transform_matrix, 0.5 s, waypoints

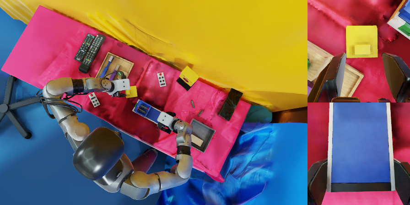R 265 -69 17, -11 58 -80, 99 16 -2, 66. L 259 167 61, 33 -37 -87, -72 -70 2, 44. Camera 184 -74 1131, 11 8 -99, 62 -78 0
right matrix: -0.119 0.986 -0.113 0.265 0.796 0.163 0.583 -0.069 0.594 -0.021 -0.804 0.017; gripper: 0.066
left matrix: 0.613 -0.718 0.330 0.259 -0.615 -0.696 -0.370 0.167 0.495 0.024 -0.869 0.061; gripper: 0.044

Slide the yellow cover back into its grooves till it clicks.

right matrix: -0.120 0.986 -0.112 0.265 0.795 0.163 0.584 -0.070 0.594 -0.019 -0.804 0.017; gripper: 0.026
left matrix: 0.622 -0.698 0.354 0.264 -0.607 -0.716 -0.345 0.159 0.494 0.000 -0.869 0.019; gripper: 0.045
